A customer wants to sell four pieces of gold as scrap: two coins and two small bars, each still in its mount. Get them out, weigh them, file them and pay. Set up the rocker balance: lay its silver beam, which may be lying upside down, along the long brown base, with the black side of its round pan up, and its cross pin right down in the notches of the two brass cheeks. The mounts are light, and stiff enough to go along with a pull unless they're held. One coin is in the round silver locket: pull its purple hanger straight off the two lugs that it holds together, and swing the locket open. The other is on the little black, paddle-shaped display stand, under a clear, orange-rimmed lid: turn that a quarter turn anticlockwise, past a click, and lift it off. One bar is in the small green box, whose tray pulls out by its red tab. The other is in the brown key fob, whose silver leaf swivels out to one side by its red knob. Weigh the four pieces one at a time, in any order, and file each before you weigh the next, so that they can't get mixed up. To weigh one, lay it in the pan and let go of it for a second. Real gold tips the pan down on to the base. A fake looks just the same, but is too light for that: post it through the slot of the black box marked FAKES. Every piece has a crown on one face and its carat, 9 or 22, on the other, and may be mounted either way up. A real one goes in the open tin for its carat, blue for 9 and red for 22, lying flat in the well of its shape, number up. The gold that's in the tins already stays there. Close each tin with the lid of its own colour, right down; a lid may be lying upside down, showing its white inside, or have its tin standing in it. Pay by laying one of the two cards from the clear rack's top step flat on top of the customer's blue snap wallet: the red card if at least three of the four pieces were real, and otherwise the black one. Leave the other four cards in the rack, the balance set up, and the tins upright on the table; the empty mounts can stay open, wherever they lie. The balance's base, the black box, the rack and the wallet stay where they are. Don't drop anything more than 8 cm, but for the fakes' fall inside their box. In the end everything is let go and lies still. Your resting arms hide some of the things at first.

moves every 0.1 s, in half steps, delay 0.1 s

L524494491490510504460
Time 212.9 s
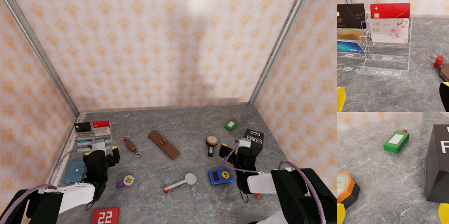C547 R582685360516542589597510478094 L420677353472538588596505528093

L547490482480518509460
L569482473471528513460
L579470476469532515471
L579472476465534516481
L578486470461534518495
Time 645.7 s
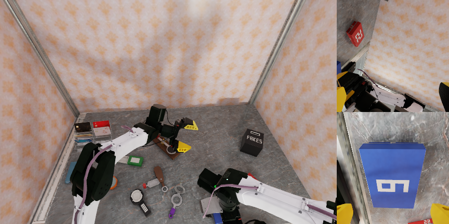C547 R557688290521598499489504599078 L524651351596522482528411536092

L417474510521494521500
L420468500521498523500
L418464494523498523500
L410462498525498525500
L400470501525496527500
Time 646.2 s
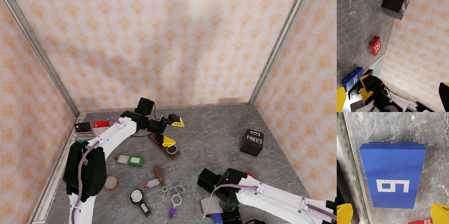C547 R557688290521598498490504599078 L508652357592538490539413528092

L400470503525496527500
L402472499525496529500
L430468491519500521500
L430466491519500521500
L424466494521498521500
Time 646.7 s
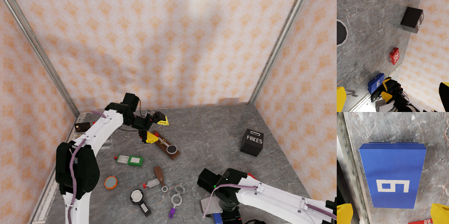C547 R557688290521598498490504599078 L492653361585553499552417522092

L410468500525496525500
L428466497521496519500
L428464499521498521500
L428466499523498523500
L414468504525498525500
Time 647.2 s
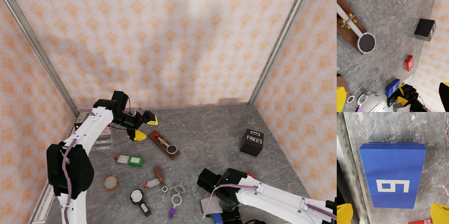C547 R557688290521598498490504599078 L478654364577564507562423515092

L430470499519498519500
L428470501521498521500
L428470501523498523500
L416470504525496525500
L430466501521496519500
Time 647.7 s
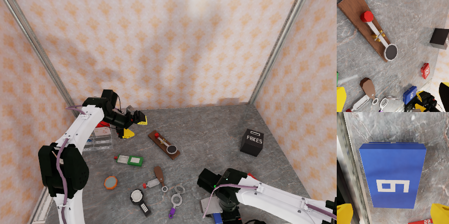C547 R557688290521598498490504599078 L463656368567573516572431511092

L428470501521496521500
L428476501521498523500
L416480502523496527500
L432480497517496521500
L430484499517496523500
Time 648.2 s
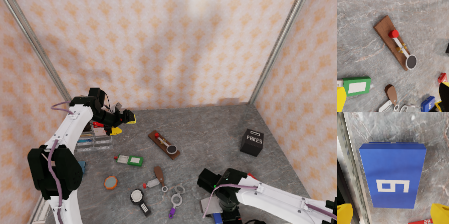C547 R557688290521598498490504599078 L448656371556579526580441508092

L428488505521496525500
L416492508523496529500
L432486507521496523500
L429482513523496523500
L427482515525496525500
